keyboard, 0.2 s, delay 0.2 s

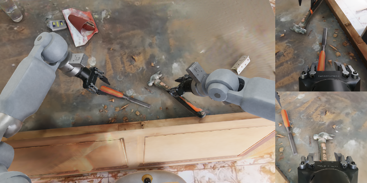R 142 895 385, -38 85 37, 69 0 72, 58. L -129 896 369, 52 85 -11, -25 3 -97, 49. Camera 973, 0 93 37, 100 0 0

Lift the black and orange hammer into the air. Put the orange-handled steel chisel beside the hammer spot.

R> a3 f1 w1 x1 L> d3 f1 w4 e2 x3
